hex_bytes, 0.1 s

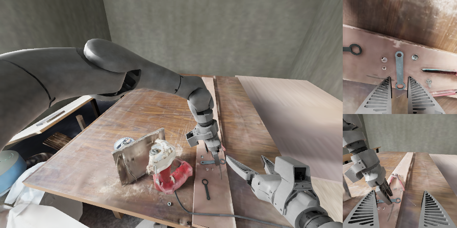R 271 414 337, -3 36 93, 100 3 2, 119. L 216 553 450, 34 94 2, -6 1 100, 42. Base. Camera 604, 0 54 84, 100 0 0

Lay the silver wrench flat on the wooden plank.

8008008008008008000207FE80B77D81A815800511800800800
